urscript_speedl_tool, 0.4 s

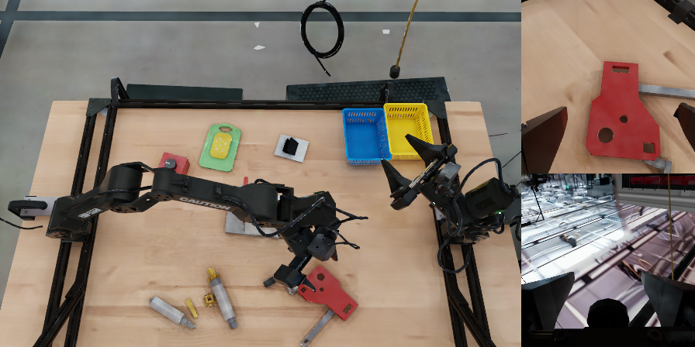R 279 791 403, -69 -20 70, -70 -6 -71, 80. L 128 930 183, 52 70 -50, -62 -9 -78, 79. Camera 1028, -1 91 41, 100 1 0

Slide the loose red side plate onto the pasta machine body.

speedl(in_tool([0.000, 0.000, 0.000, 0.00, 0.00, 0.00]), a=5) # right
rq_move(0) # right
speedl(in_tool([-0.048, 0.003, 0.103, -0.12, 0.03, 0.17]), a=5) # left
rq_move(2) # left
